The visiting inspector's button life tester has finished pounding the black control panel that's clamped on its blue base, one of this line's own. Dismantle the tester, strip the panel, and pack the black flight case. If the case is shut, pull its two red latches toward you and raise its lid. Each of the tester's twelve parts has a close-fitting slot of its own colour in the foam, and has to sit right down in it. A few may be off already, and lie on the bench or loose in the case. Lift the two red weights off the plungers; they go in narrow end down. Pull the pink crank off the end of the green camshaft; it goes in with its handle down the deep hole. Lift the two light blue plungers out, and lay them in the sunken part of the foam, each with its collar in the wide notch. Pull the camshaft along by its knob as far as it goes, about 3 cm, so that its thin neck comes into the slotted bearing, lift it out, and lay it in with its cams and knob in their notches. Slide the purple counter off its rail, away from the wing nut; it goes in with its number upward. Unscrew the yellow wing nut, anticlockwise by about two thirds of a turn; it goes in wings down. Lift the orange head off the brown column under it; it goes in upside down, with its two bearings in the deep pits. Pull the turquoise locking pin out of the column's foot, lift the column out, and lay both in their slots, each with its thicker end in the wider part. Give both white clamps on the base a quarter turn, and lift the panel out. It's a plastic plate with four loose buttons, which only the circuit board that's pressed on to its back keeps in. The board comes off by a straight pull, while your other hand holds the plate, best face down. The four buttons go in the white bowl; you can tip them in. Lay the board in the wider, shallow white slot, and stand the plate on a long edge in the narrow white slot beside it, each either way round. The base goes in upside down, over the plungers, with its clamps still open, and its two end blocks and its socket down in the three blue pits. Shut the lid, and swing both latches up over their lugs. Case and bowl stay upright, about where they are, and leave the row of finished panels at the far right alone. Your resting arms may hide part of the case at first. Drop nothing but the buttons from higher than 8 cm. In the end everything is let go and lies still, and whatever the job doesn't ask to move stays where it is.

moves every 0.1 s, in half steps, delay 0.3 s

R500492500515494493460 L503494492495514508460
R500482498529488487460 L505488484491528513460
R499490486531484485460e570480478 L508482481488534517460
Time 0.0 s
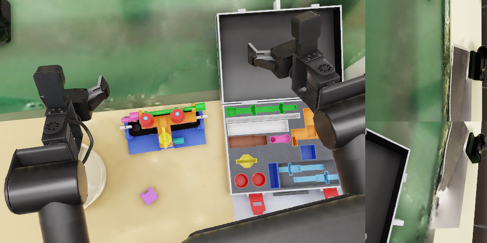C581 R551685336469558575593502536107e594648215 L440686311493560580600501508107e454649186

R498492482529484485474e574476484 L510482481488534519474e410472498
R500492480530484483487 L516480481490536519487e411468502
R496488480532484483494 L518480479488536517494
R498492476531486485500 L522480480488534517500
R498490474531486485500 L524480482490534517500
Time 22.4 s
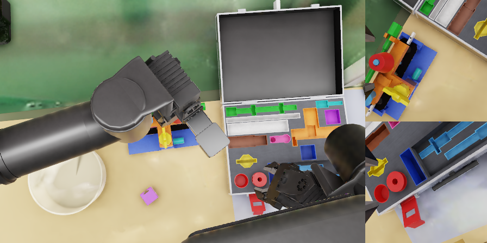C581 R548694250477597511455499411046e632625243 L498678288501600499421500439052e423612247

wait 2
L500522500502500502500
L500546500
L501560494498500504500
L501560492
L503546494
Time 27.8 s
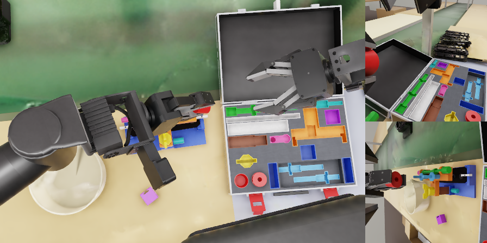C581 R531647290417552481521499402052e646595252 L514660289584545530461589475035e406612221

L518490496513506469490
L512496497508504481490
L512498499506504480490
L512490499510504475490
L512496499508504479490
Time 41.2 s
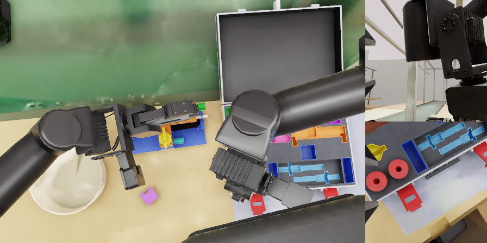C581 R538693248523597487457498410046e594615284 L507657286594474521525597506043e414622222

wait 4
R499486492494516499493 L488502499485494507493
R499472484488530501493 L478506498473488516493
R501470486486536503495 L468510495468486519495
R499472486484536503500 L468510495468484517500
R499472490484536503500 L466510497468484517500
R499474494484536503500 L464510495468486517500
R498476500484536503500 L462510499470486517500
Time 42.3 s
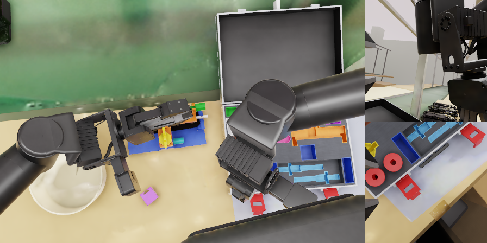C581 R538687246516594471435489425040e602613283 L502659286593494536513598483036e407617215

R498478504486538503500 L462512499470484519500
R497480510486538503500 L460512498468484519500
R497482512484536503500 L460512498468486517500
R494484518484536503500 L460514500470486517500
R494488522484538503500 L460512502470484517500
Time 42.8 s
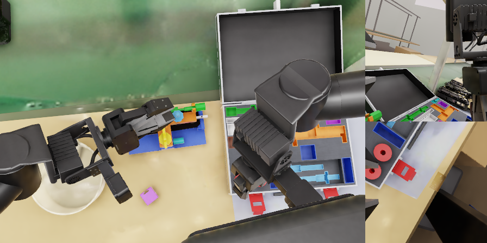C581 R538680247502589455415478453040e613610279 L492663286586522546501590456036e401608206

R496490526486538501500 L462512503468484517500
R496490526486536501500 L462512503468486519500
R493492530484536503500 L463510505470486519500
R493494532484538503500 L463510507470486517500
R493498536486538501500 L467512505470486517500
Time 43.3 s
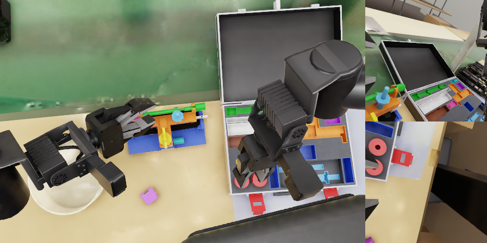C581 R536677252484582445405472486040e622608275 L482668286573549547496572431036e397601201

R493498536486536501500 L467512507470484517500
R491500537484536503500 L471510506470486517500
R491502537484536503500 L473510506472486518500
R491504539484538501500 L479510508473486516500
R490504541486538501500 L483512507471486515500
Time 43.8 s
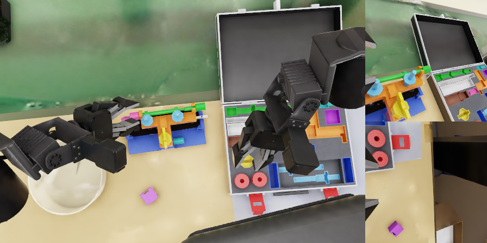C581 R533675260465574443406470519040e627606272 L473673287558571539496550414036e396599202

R488508541486536503500 L485512509470486517500
R488510541484536503500 L491510509470486517500
R488512541484536501500 L497510510471486515500
R488512541484536501500 L501512508471486515500
R486512541484536503500 L503516506471486515500
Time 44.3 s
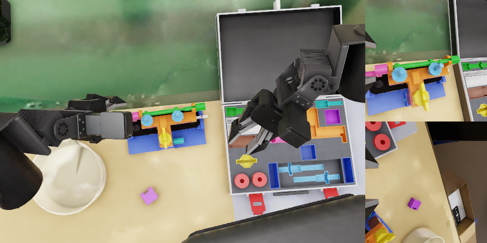C581 R530676271445566448419474552040e630606269 L467679287540589522504523403036e398602209

R486516541486538503500 L505516507471486515500
R484518541486538501500 L505508507483492509500
R485518537484536501500 L507498509
R481520536484536503500e497524486 L500498504
R479522534484534503500e495526484
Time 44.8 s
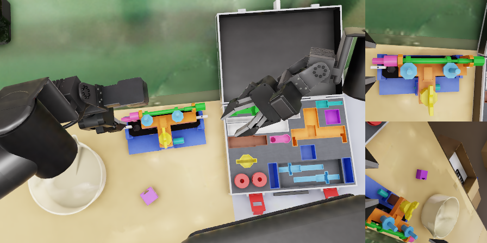C581 R526679283427558462444483581040e630609267 L467683288527596503514500401036e404608222

R488514517490520501500
R489514513492518501500
R486514521490524501500
R486516517490522501500
R491510509494512501500
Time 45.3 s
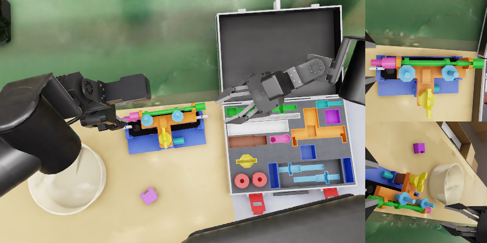C581 R522683290419553475466492594040e630612265 L466683288526596503514500401036e405608223

R492508505496510502500
R491510509496512502500
R491510507494512501500
R491510509494512499500
R491510509494512499500
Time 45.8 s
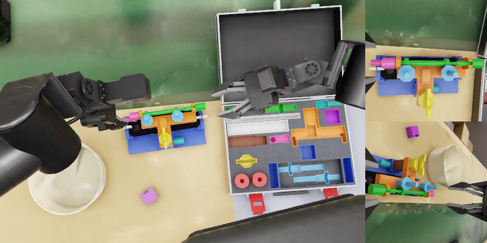C581 R520685293416551483478496597040e629614264 L466682288526596503514500401036e405608223

R491508507496512502500
R494506503498508502500
R498504500
hold
hold
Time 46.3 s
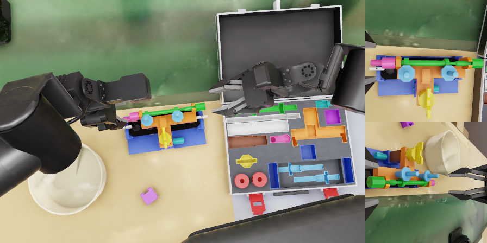C581 R518687295414550488486499599040e628615264 L466682288526596503514500401036e405608223

R480514496 L508520499502500500500
R461524491 L514540499
R451528488 L518554496502500500500
R453530488 L516556495
R465524491 L514544495
R475518492 L510534497
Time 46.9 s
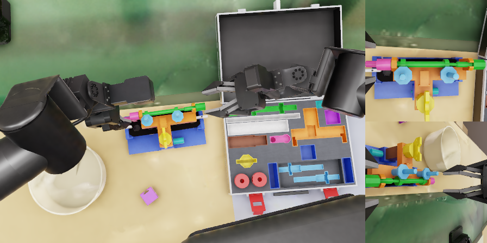C581 R512690294414550489487499599040e624619264 L468688289526596506514502401036e406611223

R488512495 L504518498
R496506496 L500508496
R500504498498498500461 L500502500500498500464
R500502498498498500461 L500502500500498500464
R498500498500500502474 L500500500500500500477
